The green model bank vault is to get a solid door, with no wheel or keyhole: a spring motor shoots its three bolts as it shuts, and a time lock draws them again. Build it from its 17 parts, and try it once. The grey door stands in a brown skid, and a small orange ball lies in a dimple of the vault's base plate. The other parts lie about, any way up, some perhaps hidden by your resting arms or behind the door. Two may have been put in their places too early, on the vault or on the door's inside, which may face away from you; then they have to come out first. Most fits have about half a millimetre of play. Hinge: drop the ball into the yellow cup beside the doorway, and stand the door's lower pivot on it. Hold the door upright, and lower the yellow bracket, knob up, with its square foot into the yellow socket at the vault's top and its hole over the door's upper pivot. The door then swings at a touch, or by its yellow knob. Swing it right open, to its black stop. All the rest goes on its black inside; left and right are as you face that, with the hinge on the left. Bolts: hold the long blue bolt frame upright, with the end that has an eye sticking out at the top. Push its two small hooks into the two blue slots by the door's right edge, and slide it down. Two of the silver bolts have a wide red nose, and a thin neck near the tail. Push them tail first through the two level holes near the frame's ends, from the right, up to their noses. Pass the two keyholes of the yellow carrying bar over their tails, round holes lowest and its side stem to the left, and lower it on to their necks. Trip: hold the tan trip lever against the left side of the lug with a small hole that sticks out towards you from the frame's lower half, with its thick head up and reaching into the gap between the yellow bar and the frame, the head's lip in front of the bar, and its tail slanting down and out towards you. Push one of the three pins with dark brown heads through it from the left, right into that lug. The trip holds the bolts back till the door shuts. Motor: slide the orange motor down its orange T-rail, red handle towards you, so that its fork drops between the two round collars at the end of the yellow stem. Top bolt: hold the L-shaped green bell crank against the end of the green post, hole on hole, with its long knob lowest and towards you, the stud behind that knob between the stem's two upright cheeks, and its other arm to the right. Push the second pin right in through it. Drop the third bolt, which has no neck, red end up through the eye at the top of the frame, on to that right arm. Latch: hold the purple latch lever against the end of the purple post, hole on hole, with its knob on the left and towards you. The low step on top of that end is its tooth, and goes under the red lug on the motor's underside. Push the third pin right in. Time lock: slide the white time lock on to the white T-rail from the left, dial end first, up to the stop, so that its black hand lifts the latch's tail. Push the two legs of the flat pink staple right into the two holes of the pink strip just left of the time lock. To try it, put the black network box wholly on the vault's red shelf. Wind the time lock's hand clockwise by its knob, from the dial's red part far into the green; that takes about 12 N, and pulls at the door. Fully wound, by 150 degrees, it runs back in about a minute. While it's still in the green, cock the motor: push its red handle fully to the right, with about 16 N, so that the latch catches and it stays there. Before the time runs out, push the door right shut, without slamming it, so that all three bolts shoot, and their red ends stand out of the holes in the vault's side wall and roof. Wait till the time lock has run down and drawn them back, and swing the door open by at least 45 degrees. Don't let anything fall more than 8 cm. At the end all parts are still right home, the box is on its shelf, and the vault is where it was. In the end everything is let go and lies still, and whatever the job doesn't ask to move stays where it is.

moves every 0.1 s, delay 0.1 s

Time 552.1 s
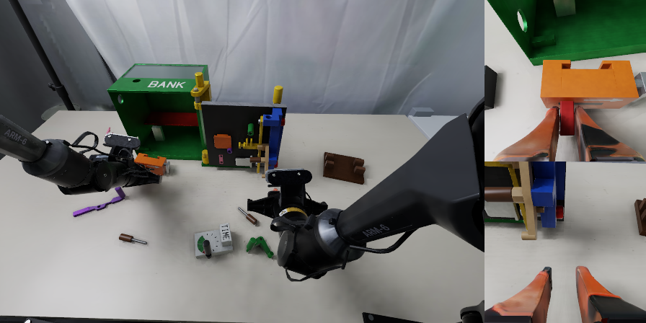C544 R526608337504551586600499496024 L429615361496570571598516490012

L501498500501501500489
L500498501
L500498501
L500498500
L501498500
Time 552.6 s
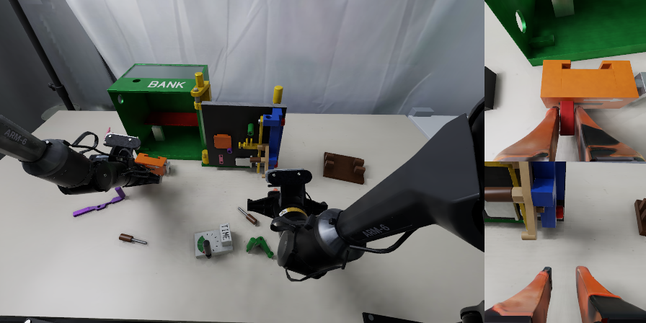C544 R526608337504551586600499496024 L430615361496570571598516490012

L501498500
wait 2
L500498500
L500498500
hold
L500498501
L500498501
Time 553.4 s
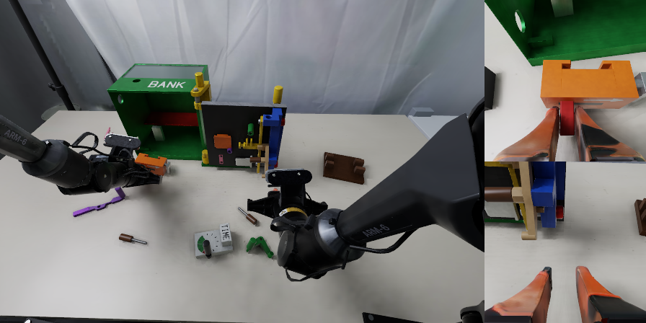C544 R526608337504551586600499496024 L430615361496570572598516489012

hold
R505481512505496504540 L505481500500500498490
R511463524510491507540 L510464500500501497490
R512456526513490508540 L522463498499503494490
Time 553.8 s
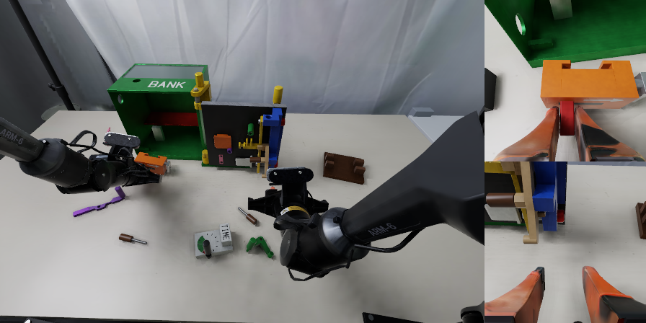C544 R527603340499548588600503500056 L431610360498570571598514489012

R510459522513490507540 L533469497498505492490
R507463518512490506530 L540477495497505490490
R505476512508494504514 L529485497497504493490
R505476509508493503500 L529486495497504494490
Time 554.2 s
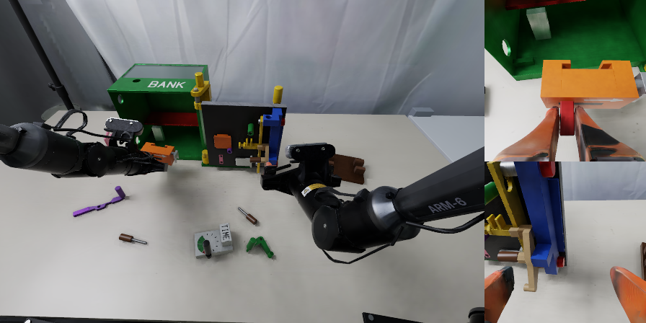C544 R529590347486535592599510512099 L441602359507571570598506484012

R507473508509492503500 L533484493496504494490
R509468509510491504500 L539481490495505493490
R505477506508494503500 L529485494497504495490
R504477503508493502500 L528485491496504497490
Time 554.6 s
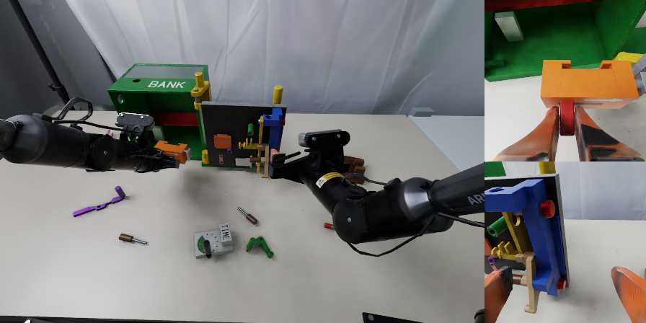C544 R531583349477527594597512520099 L450599356514574566598500479012

R506476501508492502500 L531484488495504497490
R508471500510490503500 L536481485494504498490
R507470496511488502500 L538478484496502500490
R507471492511486501500 L536477484497500503490
